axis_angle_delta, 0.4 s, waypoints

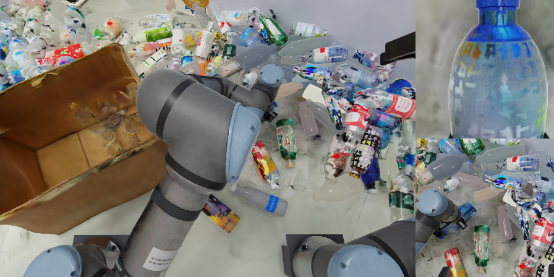R 372 -356 595, 43 0 -90, 2 -100 0, 88. L 560 -219 29, 8 -9 -99, 71 70 0, 66. Camera 74 6 937, 38 0 -92, 0 -100 0

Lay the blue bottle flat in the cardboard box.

left position: -1.0 2.0 9.0; rotation: 0.30 -0.26 -0.92 0.7; gripper: 2.6
